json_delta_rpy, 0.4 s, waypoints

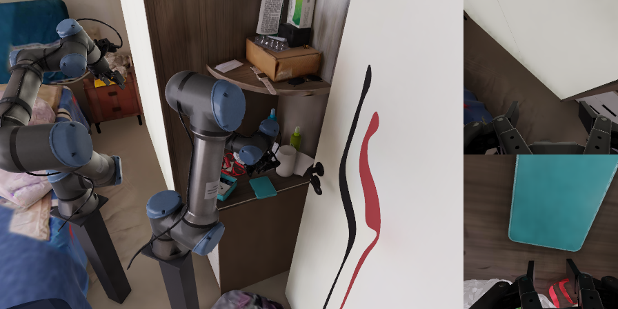R 464 -376 25, 15 21 -97, -82 57 0, 42. L 365 231 385, 46 0 -89, -2 -100 -1, 75. Camera -525 -695 957, 72 31 -62, 40 -92 0

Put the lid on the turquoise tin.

{"right": {"position": {"x": -16.4, "y": -19.7, "z": -8.4}, "rotation": {"roll": 0.0, "pitch": 0.1, "yaw": 0.1}, "grip": 0.47}, "left": {"position": {"x": -20.8, "y": -108.5, "z": -58.5}, "rotation": {"roll": 0.0, "pitch": 0.0, "yaw": -1.4}, "grip": 0.68}}
